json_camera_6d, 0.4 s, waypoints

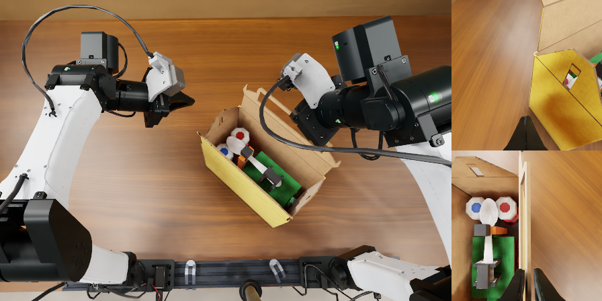R 129 -63 540, -35 -3 94, 70 -68 24, 10. L -80 -103 628, 85 0 53, 21 92 -33, 0. Camera 791, 0 -31 -95
{"right": {"position": [0.129, -0.063, 0.540], "rotation": [-0.628, -0.736, -0.252, 0.697, -0.676, 0.240], "gripper": 0.010}, "left": {"position": [-0.080, -0.103, 0.628], "rotation": [0.490, -0.385, -0.782, 0.206, 0.923, -0.325], "gripper": 0.000}}

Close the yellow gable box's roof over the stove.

{"right": {"position": [0.126, -0.061, 0.538], "rotation": [-0.635, -0.729, -0.258, 0.691, -0.684, 0.233], "gripper": 0.000}, "left": {"position": [-0.080, -0.103, 0.628], "rotation": [0.488, -0.384, -0.784, 0.205, 0.923, -0.324], "gripper": 0.000}}
